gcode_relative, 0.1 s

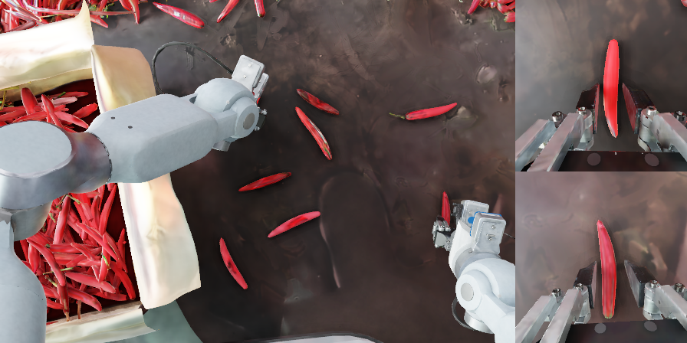R 221 -395 15, 41 -11 -90, -25 -97 0, 33. L 475 -35 13, 22 -13 -97, -52 -86 0, 25. Camera 167 -20 1242, 15 -2 -99, -11 -99 0

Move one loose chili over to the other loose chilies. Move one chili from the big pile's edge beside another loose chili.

T1 G91 G1 X0.4 Y-0.1 Z-0.1 A0.0 B0.0 C0.0 S21.2
T2 G91 G1 X0.2 Y0.0 Z-0.5 A0.0 B0.0 C0.0 S13.2
